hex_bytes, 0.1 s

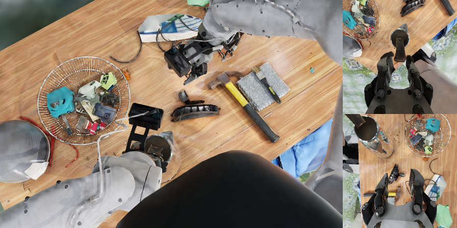R 25 791 345, -50 78 -38, -60 0 80, 56. L -53 710 101, 7 94 32, 98 0 -22, 31. Camera 1089, 0 96 28, 100 0 0

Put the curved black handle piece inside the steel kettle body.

8008008008008008008858047FB7FE800800800FFF
